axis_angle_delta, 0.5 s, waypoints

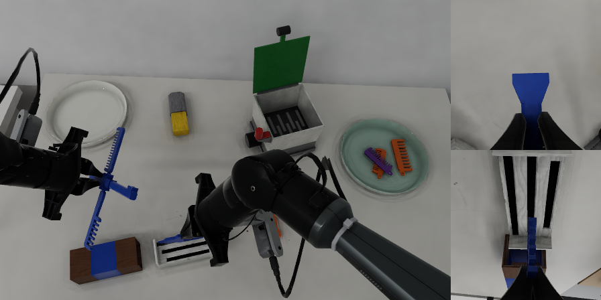R 266 105 104, -14 54 -83, -96 -27 -2, 4. L 342 276 129, 34 -30 -89, 89 -21 41, 12. Camera 89 31 688, 50 4 -86, 7 -100 0

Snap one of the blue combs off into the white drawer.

right position: -0.5 -0.1 -1.1; rotation: -0.50 0.86 -0.10 1.2; gripper: 0.0
left position: 0.0 -0.1 0.0; rotation: 0.23 -0.04 -0.97 0.1; gripper: 0.0
